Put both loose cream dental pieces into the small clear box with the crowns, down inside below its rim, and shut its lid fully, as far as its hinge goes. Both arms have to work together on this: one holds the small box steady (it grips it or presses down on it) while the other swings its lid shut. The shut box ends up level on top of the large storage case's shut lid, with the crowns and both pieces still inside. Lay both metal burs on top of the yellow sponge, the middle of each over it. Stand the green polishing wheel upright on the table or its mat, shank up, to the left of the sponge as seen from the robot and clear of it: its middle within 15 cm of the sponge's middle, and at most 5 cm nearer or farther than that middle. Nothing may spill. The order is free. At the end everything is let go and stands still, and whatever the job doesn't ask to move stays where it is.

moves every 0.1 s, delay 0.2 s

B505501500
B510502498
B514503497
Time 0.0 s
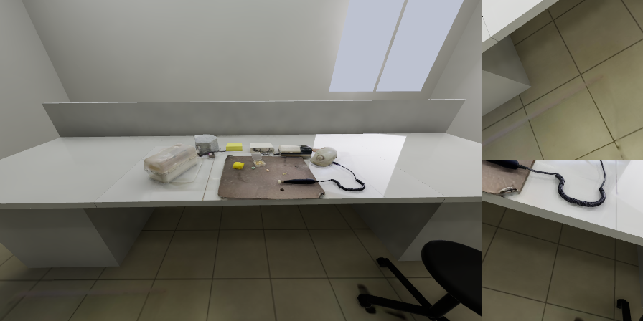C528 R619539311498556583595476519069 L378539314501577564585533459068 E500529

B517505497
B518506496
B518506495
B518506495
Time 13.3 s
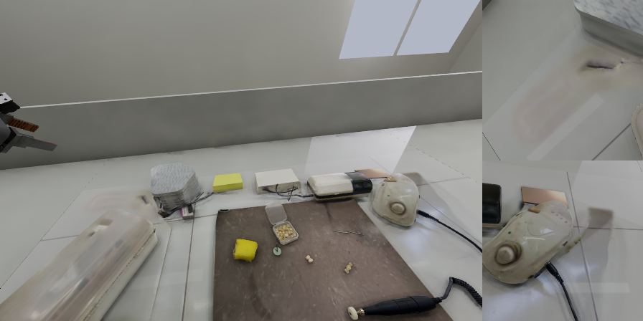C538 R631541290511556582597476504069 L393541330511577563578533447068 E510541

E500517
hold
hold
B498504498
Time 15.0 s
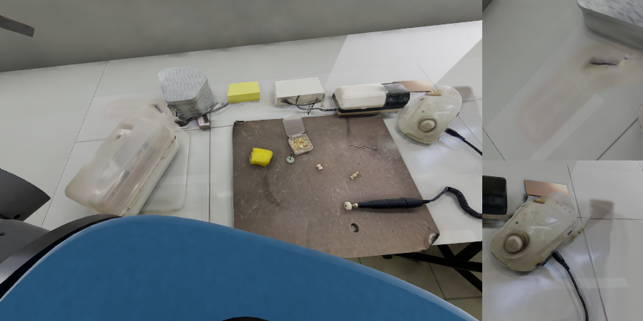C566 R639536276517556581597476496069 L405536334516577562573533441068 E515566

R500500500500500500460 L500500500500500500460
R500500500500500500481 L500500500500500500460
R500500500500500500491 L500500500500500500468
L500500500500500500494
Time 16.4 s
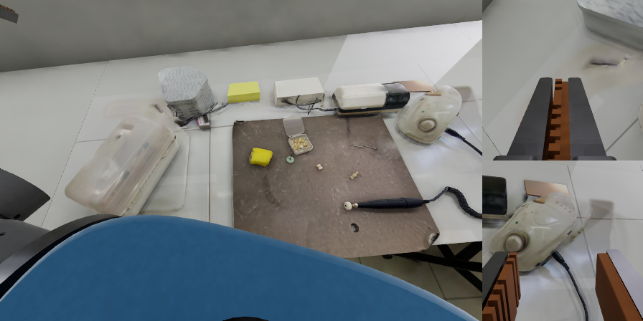C566 R639536276517556581597476496025 L404536334516576562573533441000 E515566

R480511525489486492500
R473517532487482490500
R464524537485477490500
R455533541483474491500
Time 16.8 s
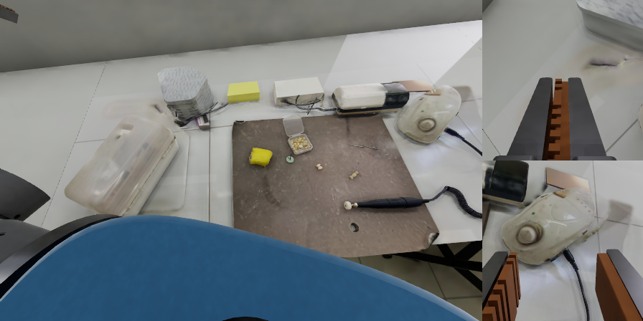C566 R632540284510565576593467516025 L405536334516576562573533441000 E515566

R446542542483471493500
R437552540483469495500
R429560535483468498500
R423564528484468501500
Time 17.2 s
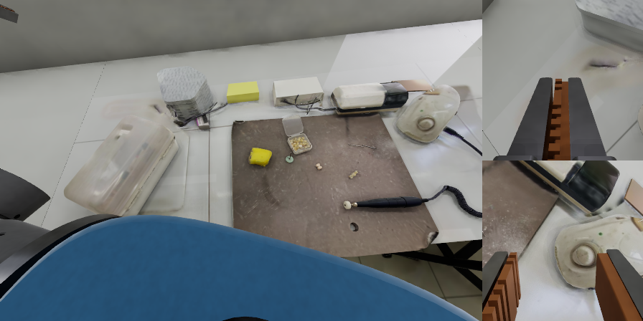C566 R614552300494579561575464555025 L404536334516576563573533441000 E515566

R419567519486469504500
R416567509487470507500
R418561499489474509500
R423554491491478510500
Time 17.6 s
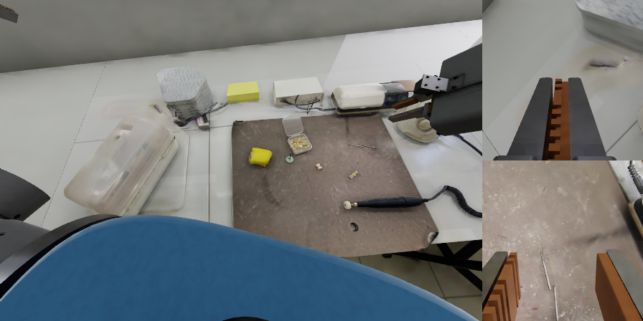C566 R577582312467590529534483592025 L404536334516576563573533441000 E515566

R432545487492481510500
R443535486494485509500
R457525488496490507500
R475514492497494504500
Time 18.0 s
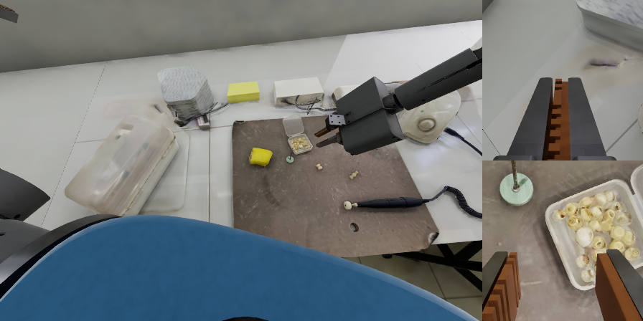C566 R546604309449586504504497600025 L404536334516576563573533441000 E515566

R491505496499498502500
R498501499
hold
hold
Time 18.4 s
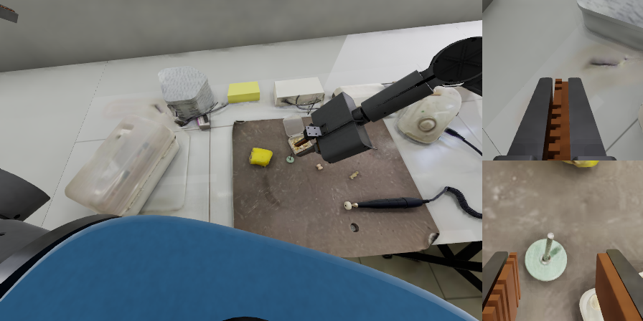C566 R537609306444583498496500600025 L404536334516576563573533441000 E515566

hold
R497496498
R491489495
R490488494
R495495497
hold
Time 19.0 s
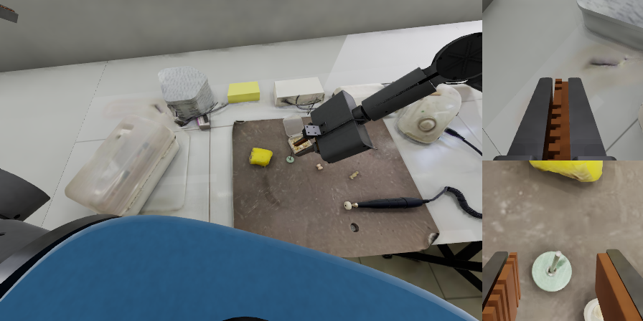C566 R535606305444583498497500600025 L404536334516576563573533441000 E515566

hold
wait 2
R500511500
R500532500
R500536499
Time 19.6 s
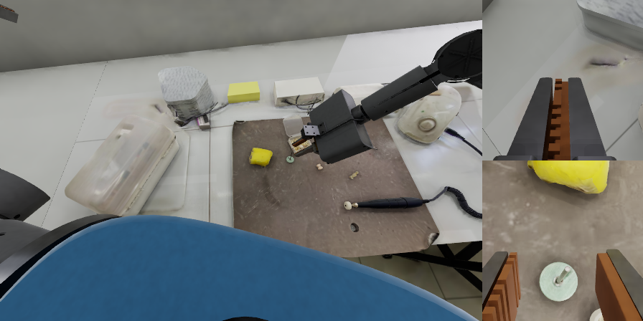C566 R534606304444583498497501600025 L404536334516576563573533441000 E515566

R500518499
R500503500
hold
hold
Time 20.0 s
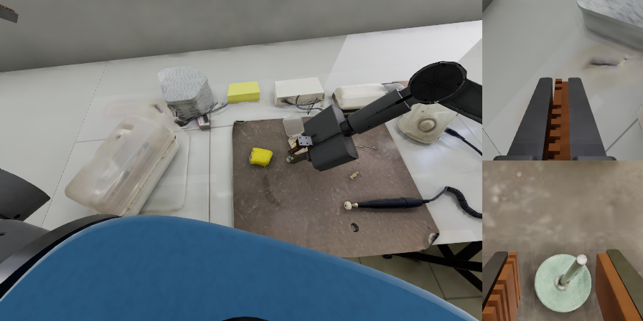C566 R534616304444583497497501600025 L404536334516576563573533441000 E515566

hold
R500500500500500500495
R500500500500500500495
R500500500500500500493
R500500500500500500495
R500500500500500500493
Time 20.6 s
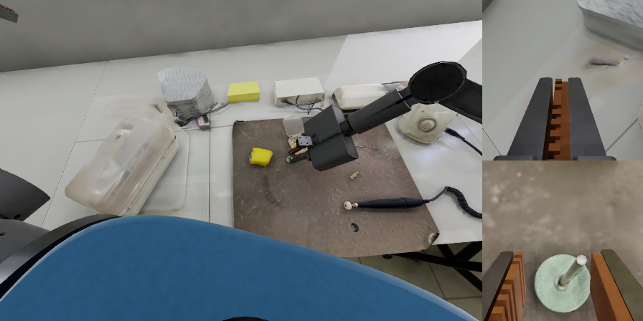C566 R534616304444583497497501600020 L404536334516576563573533441000 E515566

R500500500500500500495
R500500500500500500495
R500500500500500500495
R500500500500500500495
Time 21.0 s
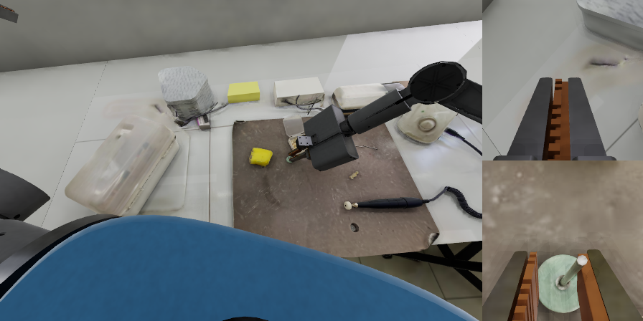C566 R534616304444583497497501600011 L404536334516576563573533441000 E515566

R500501500500500500495
hold
hold
hold
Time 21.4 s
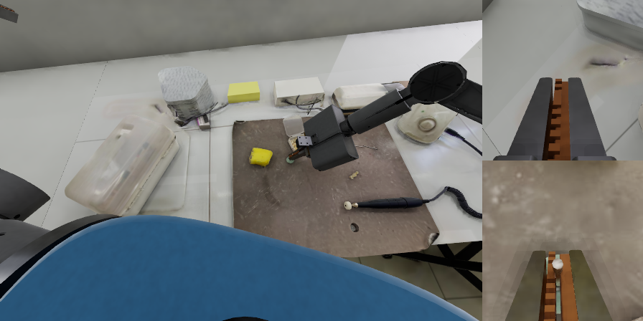C566 R534616304444583497497501600001 L404536334516576563573533441000 E515566

hold
R500494500
R500489500
R500481500
R500475500
R500472500
R500470500
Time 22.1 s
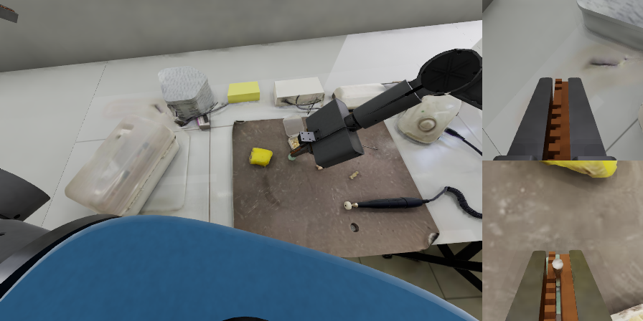C566 R534612304444583498496500600001 L404536334516576563573533441000 E515566

R500476501
R500483500
R500491500
R500498500
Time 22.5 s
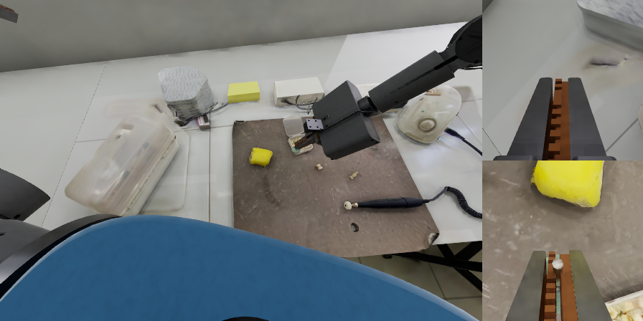C566 R534599304444583498496500600001 L404536334516576563573533441000 E515566

hold
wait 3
R495502502
R481507507499503498500
R464513511499507497500
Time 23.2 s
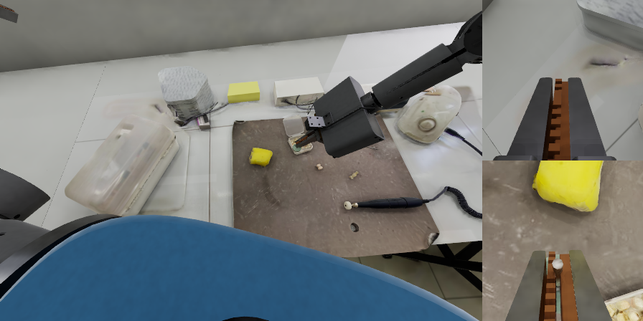C566 R534598304444583498496500600001 L405536334516576563573533441000 E515566

R447517510500508498500
R435519507501509499500
R429518502501509500500
R428514496501508501500
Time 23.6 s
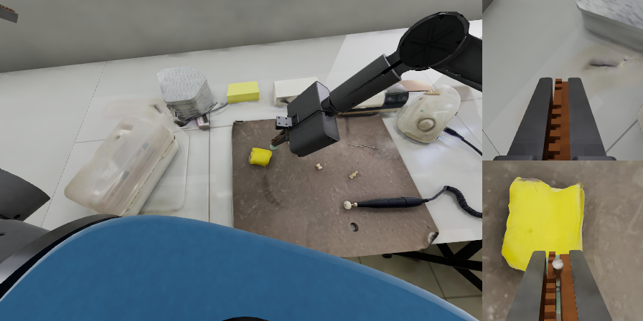C566 R516603309446584503509501600001 L404536334516576563573533441000 E515566

R434510491501506502500
R447507489501504502500
R468504492
R488501496
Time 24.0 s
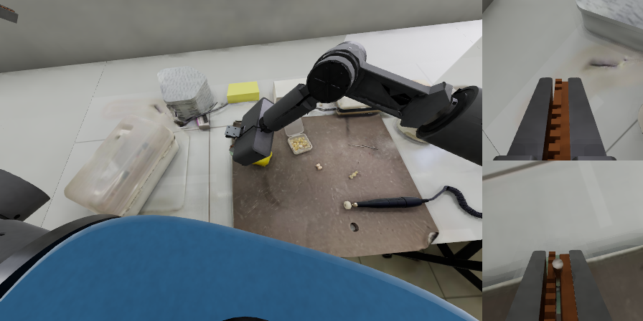C566 R487609307446583511521501598001 L404536334516576563573533441000 E515566

R498500499
hold
hold
hold
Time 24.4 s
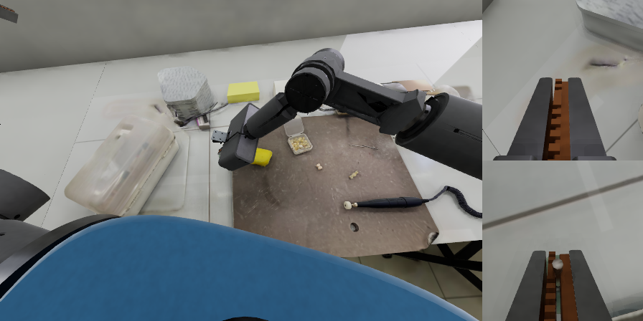C566 R482609305445583512521501598001 L404536334516576563573533441000 E515566

R500510501
R500528500
R500531499
R500516499
R500503499
hold
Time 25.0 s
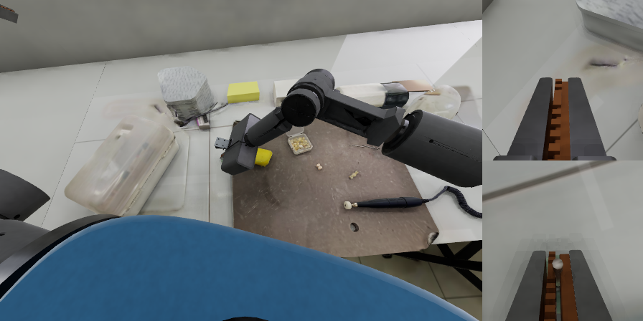C566 R482618305445583512522501598001 L404536334516576563573533441000 E515566

hold
hold
R499500500500500501523
R499500500500500501523
R500500500500500500505
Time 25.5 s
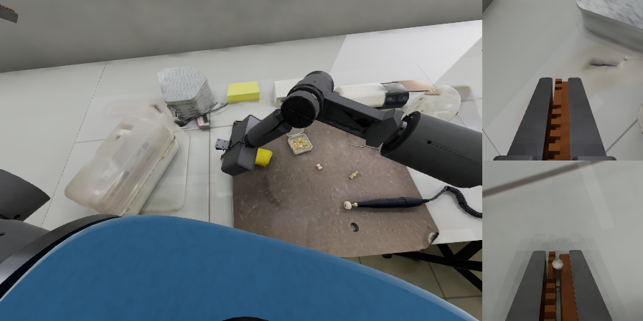C566 R482619305445583512522501598009 L404536334516576563573533441000 E515566

hold
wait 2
R500493500
R500485500
R500476500
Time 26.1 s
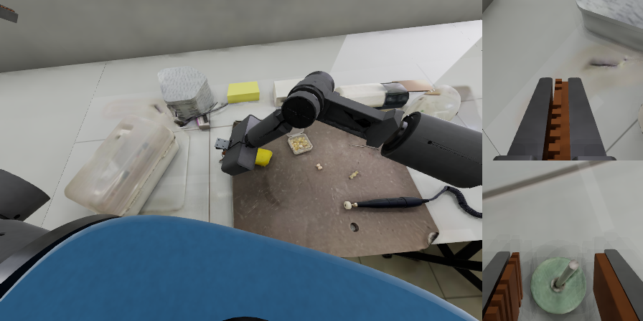C566 R482618306445583512522501598023 L404536334516576563573533441000 E515566

R500469500
R500467501500500500495
R500468501500500500495
R500476500500500500494
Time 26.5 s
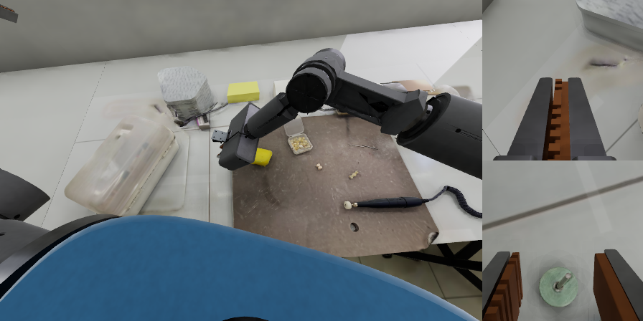C566 R482609305445583512521500598023 L404536334516576563573533441000 E515566

R500483500500500500495
R500491500
R500498500
hold
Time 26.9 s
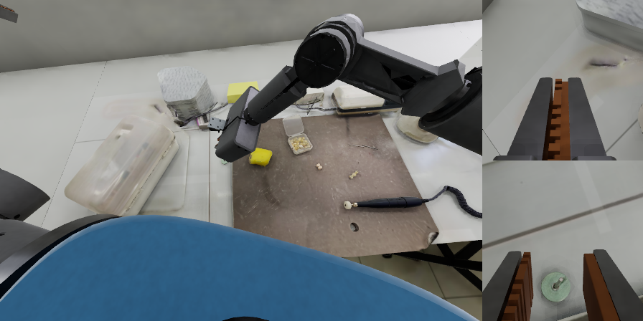C566 R482598306445583512522501597016 L404536334516576563573533441000 E515566

hold
R508501504500500499500
R532506516501501495500
R563511528502502490500
R591515534501503486500
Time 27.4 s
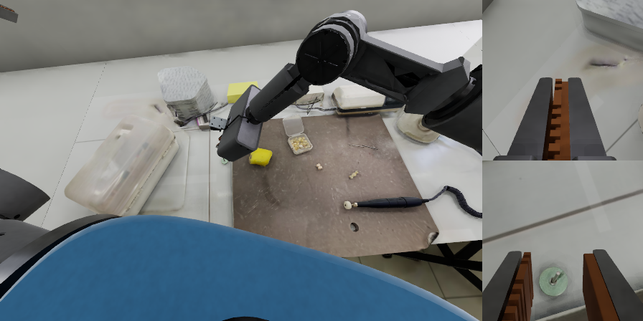C566 R485598307446584512522500598016 L404536334516576563573533441000 E515566

R613517533500504483500
R628518525498505481500
R634517513495506481500
R633514499492506483500
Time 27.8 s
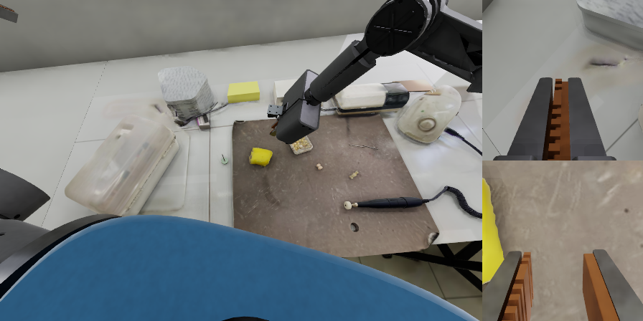C566 R527605321467593515525493597016 L404536334516576563573533441000 E515566

R620511486491506485500
R600508480491506488500
R575505480493504491500
R543503486496502495500
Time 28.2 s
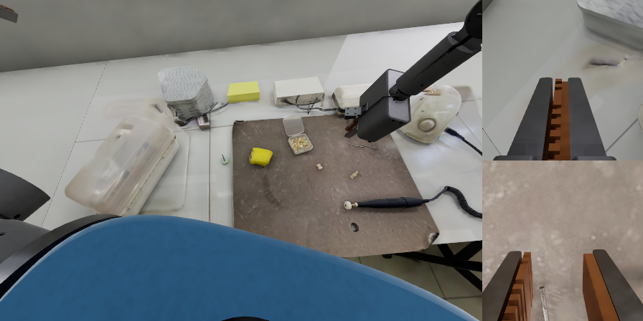C566 R581611319493600505531497595016 L404536334516576563573533441000 E515566

R516501494
R503500499
hold
hold
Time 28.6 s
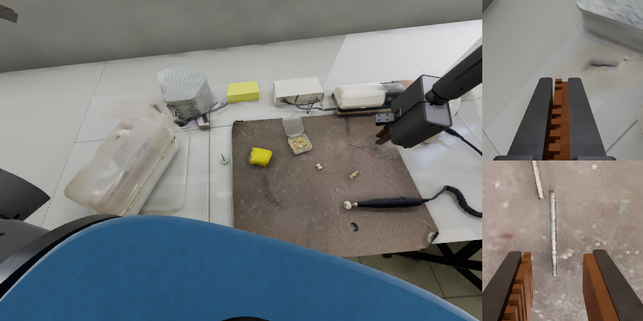C566 R597612315500600500533500594016 L404536334516576563573533441000 E515566

hold
R502510499
R504526498
R504528497
R502514498
R501503499
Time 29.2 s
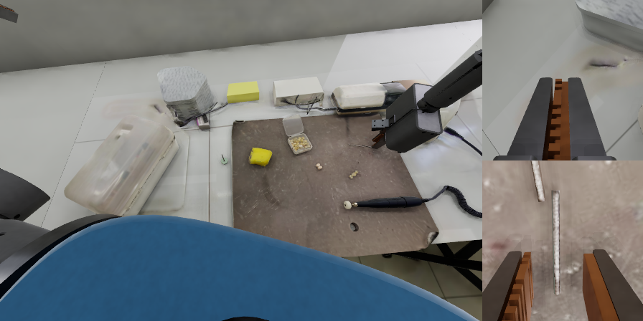C566 R598617314500600500533500594016 L404536334516576563573533441000 E515566

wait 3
R500501501
R500502500
hold
R500501500
R500502501
R500502501
R500502500
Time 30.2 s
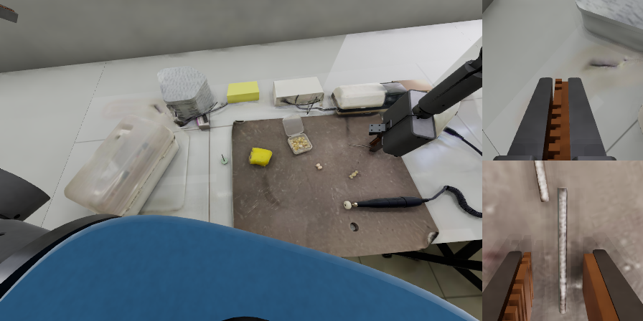C566 R598621313499600500533500595016 L404536334516576563573533441000 E515566

hold
R500502500
hold
R500502500
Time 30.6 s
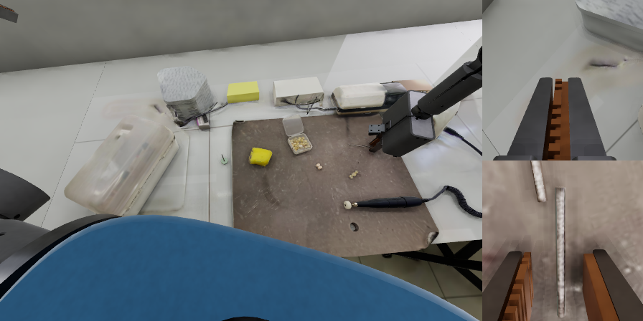C566 R599621313499600500533500595016 L404536334516576563573533441000 E515566

hold
R500500500
hold
R500500500
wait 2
R500499500
R500499500500500500495
R500500500500500500495
R500500500500500500495
R500500500500500500495
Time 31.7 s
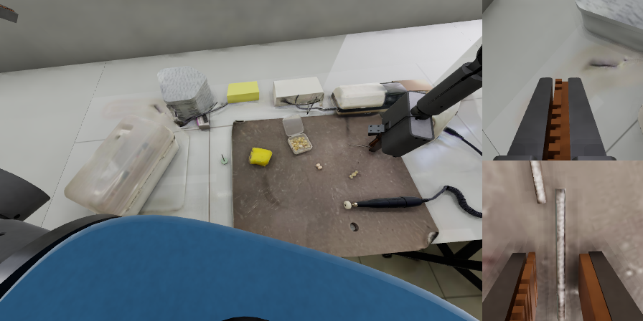C566 R599622313499600500533500595013 L404536334516576563573533441000 E515566

R500500500500500500495
R500500500500500500495
hold
hold
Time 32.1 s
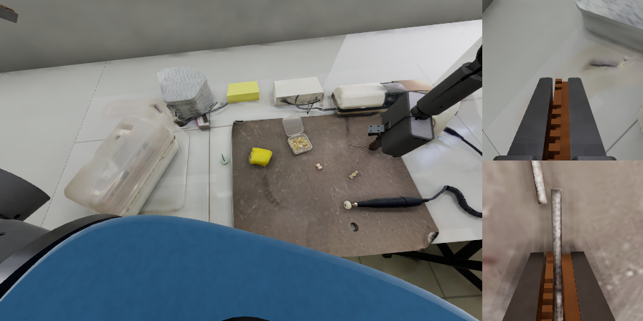C566 R599622313499600500533500595002 L404536334516576563573533441000 E515566

hold
R500500500500500500506
R500495500
R500489500
R500481500
R500475500
R500472500
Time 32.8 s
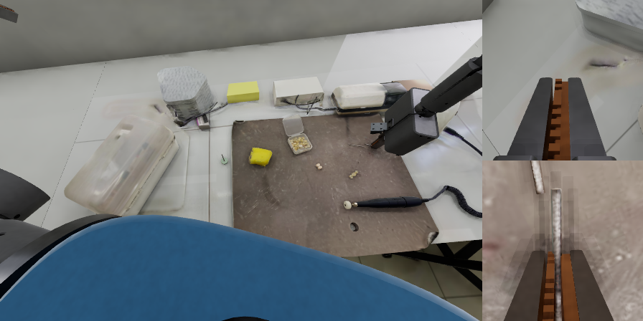C566 R599618313500600500533500594002 L404536334516576563573533441000 E515566

R500470501
R500476501
R500483500
R500491500
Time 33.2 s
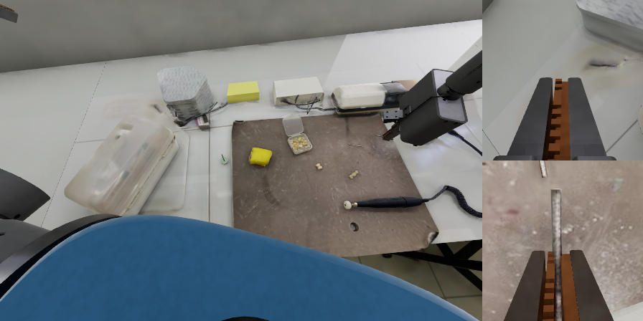C566 R599607314500600500533500594002 L404536334516576563573533441000 E515566

R500498500
hold
hold
R489501504501496500500
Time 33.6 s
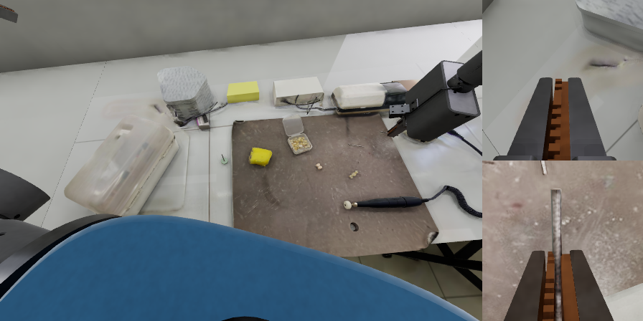C566 R599603314500600500533500594002 L404536334516576563573533441000 E515566

R461504513506484500500
R424507520511469501500
R393509517514459502500
R372509504516453503500
R366508486515452504500
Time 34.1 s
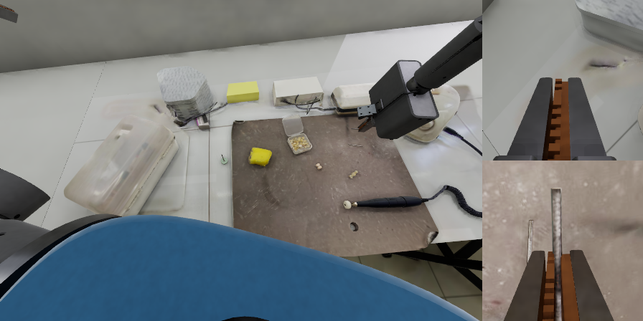C566 R576605320497599512500488599002 L404536334516576563573533441000 E515566

R375507470513456504500
R401504465511465504500
R440502474506479503500
R478501489502492502500
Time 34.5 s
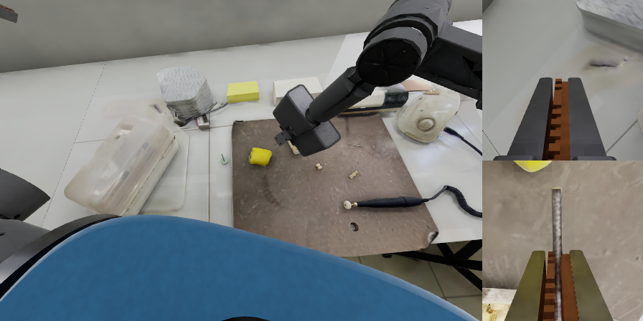C566 R522608312477594525441466573002 L404536334516576563573533441000 E515566

R497501498
hold
hold
hold
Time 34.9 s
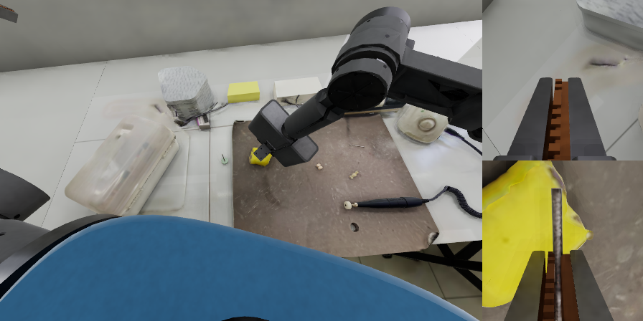C566 R511608307471593525433462564002 L404536334516576563573533441000 E515566

R500507500
R500519500
R499521500
R499511500
R500502500
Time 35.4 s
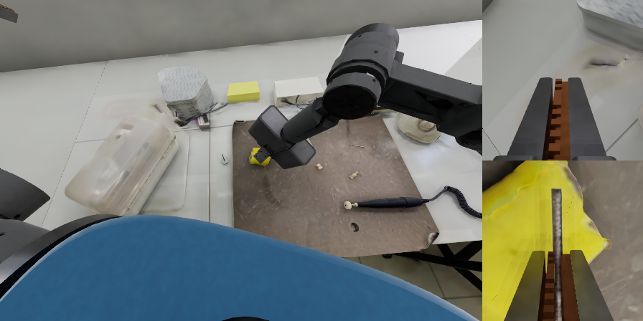C566 R511613307471592525432462563002 L404536334516576563573533441000 E515566

hold
hold
hold
R500501500500500500514
R500500500500500500509
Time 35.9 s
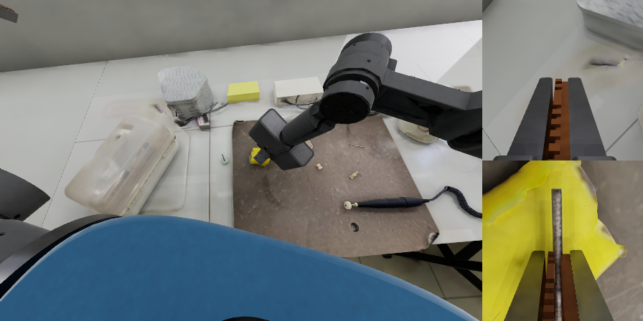C566 R511615307471593525432462563002 L404536334516576563573533441000 E515566

hold
hold
hold
R500493500
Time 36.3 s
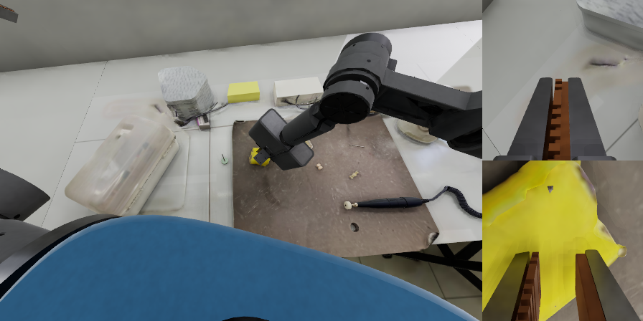C566 R511615307471593525432462563011 L404536334516576563573533441000 E515566

R500486500
R500478500
R500473500
R500477500
R500483500
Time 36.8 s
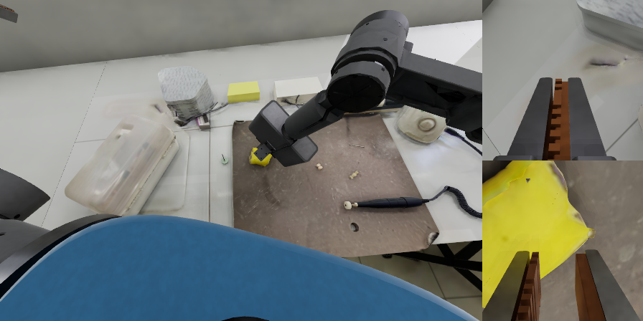C566 R511607307471592525433462563011 L404536334516576563573533441000 E515566

R500492500
hold
hold
hold
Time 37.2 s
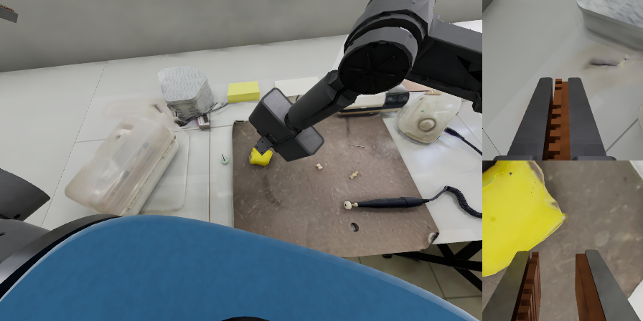C566 R511601308471592526433462563011 L404536334516576563573533441000 E515566

R516501508498506499500
R558506525492522497500
R606512535485540495500
R637518527481550494500
R642521507480551494500
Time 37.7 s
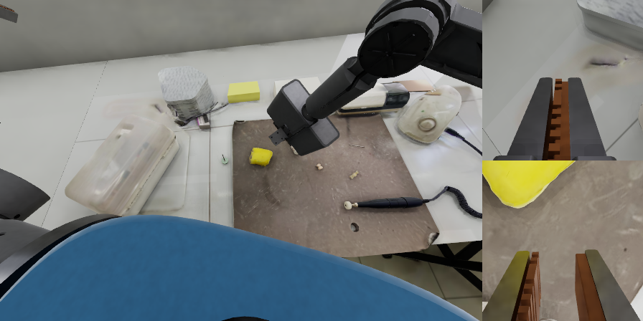C566 R529603314480595522449470581011 L404536334516576563573533441000 E515566

R621518489482544494500
R576511486488527496500
R528505494495510499500
R504501499
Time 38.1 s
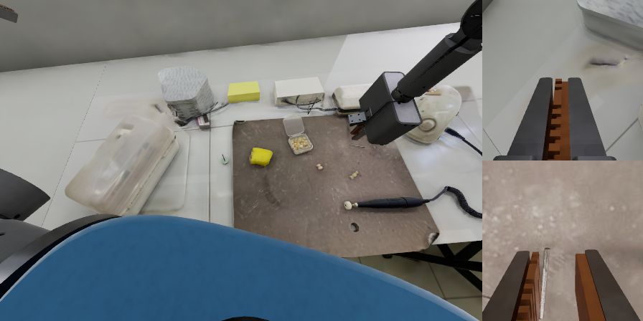C566 R583611317499600503512498599011 L405536334516576563573533441000 E515566

hold
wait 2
R502510500500498500500
R505528498500495500500
R505531497500495500500
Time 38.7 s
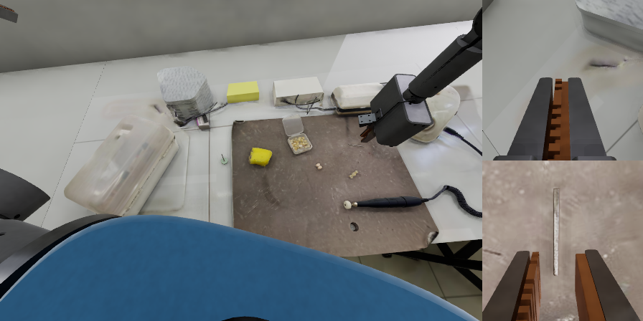C566 R587612316500600500516500599011 L404536334516576563573533441000 E515566

R503515498
R501503499
hold
hold
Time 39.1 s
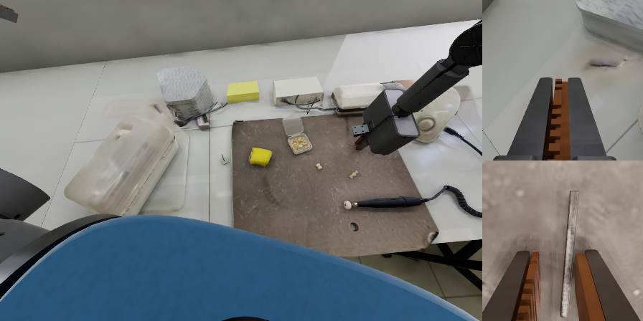C566 R588621315499600499512501599011 L404536334516576563573533441000 E515566

hold
R500501500
R500502500
hold
R500501500
R500502500
R499502500
R500502500
hold
R500502500
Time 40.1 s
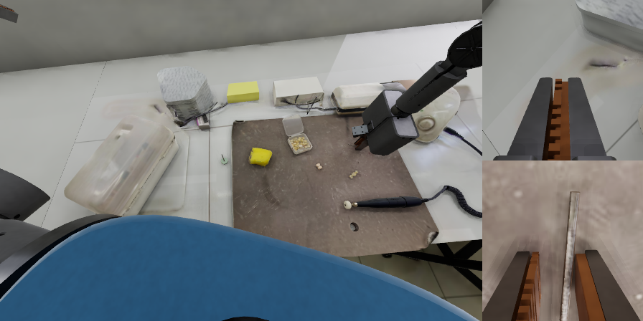C566 R588621315499600499511501599011 L404536334516576563573533441000 E515566

R500502500
R500500500
hold
R500500500
R500499500
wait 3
R500499500500500500495
R500500500500500500495
R500500500500500500495
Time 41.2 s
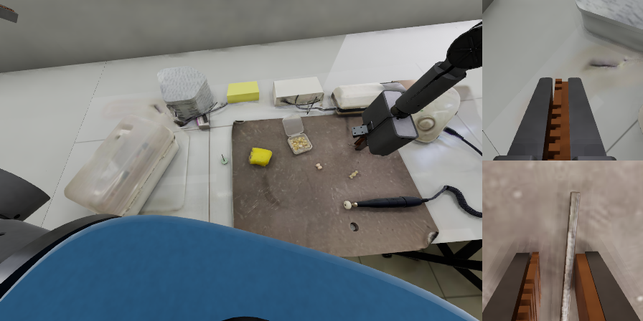C566 R588622315499600500511501599011 L404536334516576563573533441000 E515566

hold
hold
hold
hold
